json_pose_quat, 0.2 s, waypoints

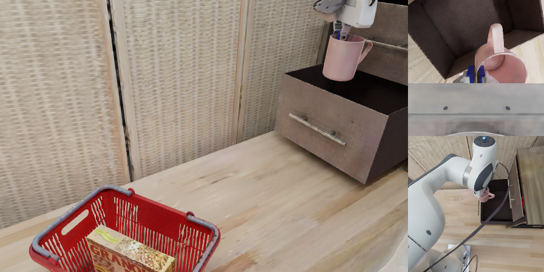R 432 -237 366, 0 0 -100, -89 45 0, 4. Camera -77 514 566, 72 -47 -51, -55 -84 1
{"arm": {"position": [0.432, -0.237, 0.366], "rotation": [0.003, -0.524, 0.851, 0.000], "gripper": 0.004}}

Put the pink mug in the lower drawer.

{"arm": {"position": [0.424, -0.276, 0.348], "rotation": [-0.001, -0.578, 0.816, 0.002], "gripper": 0.000}}
